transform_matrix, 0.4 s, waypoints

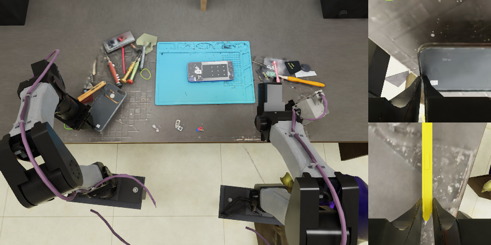R 246 -302 56, 31 -69 -65, -91 -41 0, 10. L 178 309 52, -1 -1 -100, 90 -44 0, 3. Camera -14 -11 875, 27 3 -96, 10 -99 -1
right matrix: 0.270 -0.911 0.312 0.246 -0.589 -0.413 -0.695 -0.302 0.761 0.004 -0.648 0.056; gripper: 0.010
left matrix: 0.439 0.898 -0.008 0.178 0.898 -0.440 -0.005 0.309 -0.008 -0.005 -1.000 0.052; gripper: 0.003

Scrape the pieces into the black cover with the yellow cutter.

right matrix: 0.423 -0.761 0.492 0.250 -0.488 -0.649 -0.584 -0.282 0.764 0.007 -0.646 0.058; gripper: 0.001
left matrix: 0.534 0.846 -0.006 0.170 0.846 -0.534 -0.005 0.282 -0.007 -0.002 -1.000 0.052; gripper: 0.000
